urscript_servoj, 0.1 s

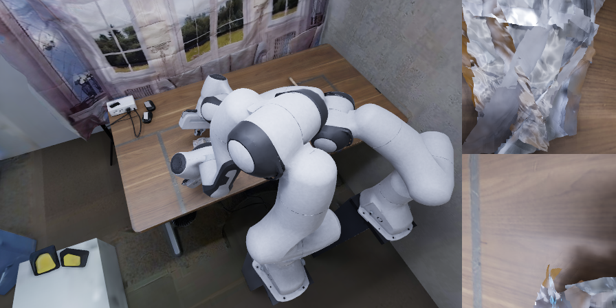R joints 41 66 -1 -51 32 125 67, 591 330 119, -12 44 -89, 0 -89 -45, 0. L joints -8 13 26 -150 -65 142 119, 385 336 86, 15 -45 -88, 1 -89 46, 0. Camera -74 467 1017, 48 -22 -85, -41 -91 0
servoj([0.7145, 1.1505, -0.0243, -0.8925, 0.5644, 2.1824, 1.1610]) # right
rq_move(255) # right
servoj([-0.1462, 0.2235, 0.4512, -2.6097, -1.1366, 2.4779, 2.0718]) # left
rq_move(255) # left

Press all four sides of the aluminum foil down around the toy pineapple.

servoj([0.7191, 1.2107, -0.0190, -0.8346, 0.5608, 2.1872, 1.1703]) # right
servoj([-0.1379, 0.3081, 0.4144, -2.5637, -1.2371, 2.4797, 2.1415]) # left
